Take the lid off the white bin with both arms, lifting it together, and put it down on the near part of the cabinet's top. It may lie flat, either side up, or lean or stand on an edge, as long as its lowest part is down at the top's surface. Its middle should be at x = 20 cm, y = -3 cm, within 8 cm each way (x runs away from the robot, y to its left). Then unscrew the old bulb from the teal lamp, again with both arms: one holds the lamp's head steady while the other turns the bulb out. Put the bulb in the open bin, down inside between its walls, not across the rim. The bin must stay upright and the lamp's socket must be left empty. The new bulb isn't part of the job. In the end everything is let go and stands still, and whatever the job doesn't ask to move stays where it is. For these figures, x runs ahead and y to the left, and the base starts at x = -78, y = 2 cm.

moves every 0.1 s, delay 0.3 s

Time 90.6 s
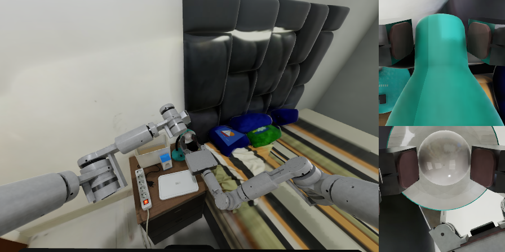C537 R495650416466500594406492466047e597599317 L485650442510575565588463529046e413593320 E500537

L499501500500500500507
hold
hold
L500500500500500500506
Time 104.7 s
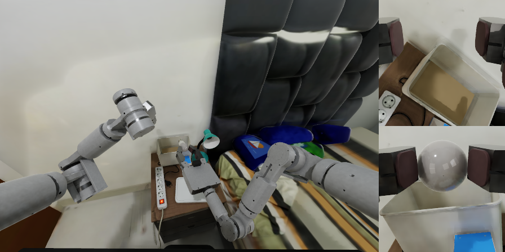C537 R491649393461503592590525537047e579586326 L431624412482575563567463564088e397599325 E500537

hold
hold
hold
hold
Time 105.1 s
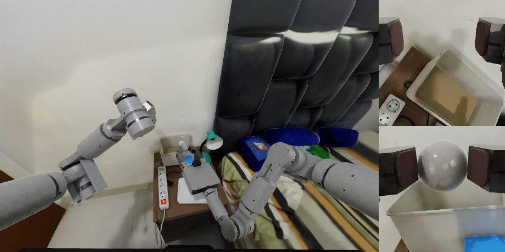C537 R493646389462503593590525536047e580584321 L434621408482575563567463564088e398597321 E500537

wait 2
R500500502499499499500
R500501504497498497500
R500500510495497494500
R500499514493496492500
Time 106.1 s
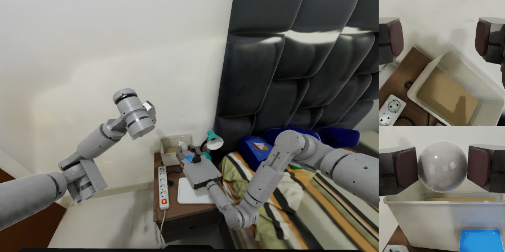C537 R493646394459514590590520538047e586570325 L434621408482575563567463564088e398597322 E500537

R499496515493496492500
R500499515492496491500
R500497516493497492500
R498498515493497493500
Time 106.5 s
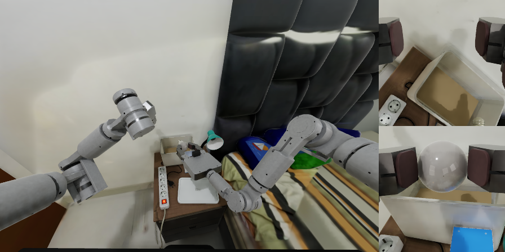C537 R492650397457531585590514541047e591555327 L434621408482575563567463564088e398597322 E500537

R497501514493497493500
R497500515493498493500
R498499510495499496500e496478494
R496500509496499497500
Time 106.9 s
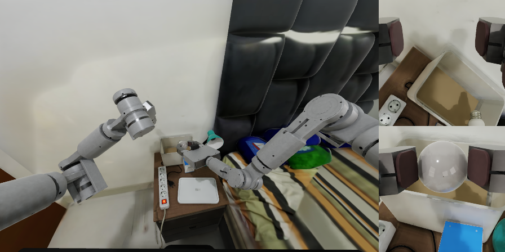C537 R492651403458547578589508544047e594541325 L434621408482575563567463564088e398597322 E500537

R495506509494498494500
R494505511493498494500
R493503510494499495500
R494504511494499495500
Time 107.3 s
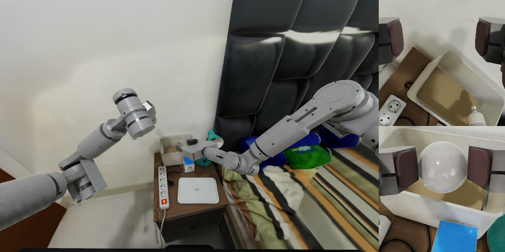C537 R491654407460557572589505545047e592532323 L434621408482575563567463564088e398597322 E500537

R492506510493499495500
R494506511493499495500
R492506509494498494500
R494505511495499495500
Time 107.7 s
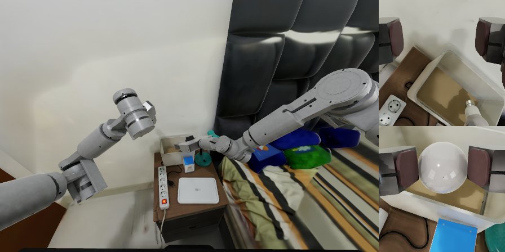C537 R488657411464567564589504546047e584525319 L434621408482575563567463564088e398597322 E500537

R493506510495499496500
R494508510495499495500
R494506510496498495500
R495505511498498496500
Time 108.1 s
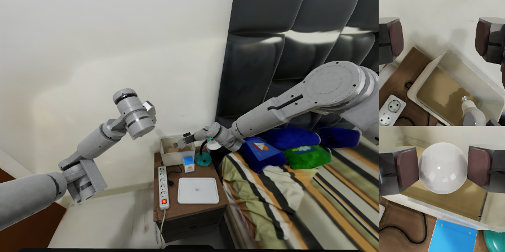C537 R486661414468576556588503546047e568521312 L434621408482575563567463564088e398597321 E500537

R499510510499499497500
R499512507499499498500
R498511505498500498500
R498507505
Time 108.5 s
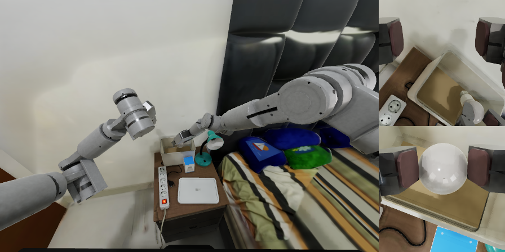C537 R484663418471580553588501548047e555525307 L434621408482575563567463564088e398597321 E500537

R499507505
R500508504
R500508503
R500507503
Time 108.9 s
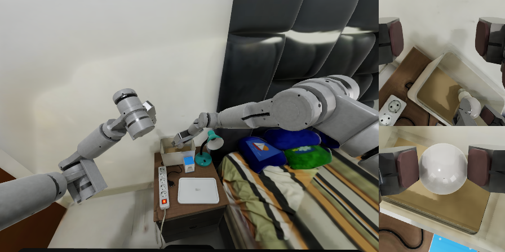C537 R483666420472581551588500548047e555530309 L434621408482575563567463564088e398597321 E500537

R500506503
R500506503e506507506
R499505502e507506507
R499504501
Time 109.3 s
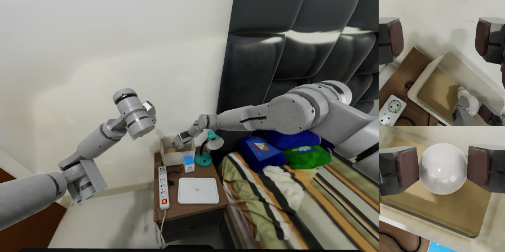C537 R483669422472581551588500548047e556534310 L434621408482575563567463564088e398597321 E500537

R499503501
R500504501
R500503502
R500503501
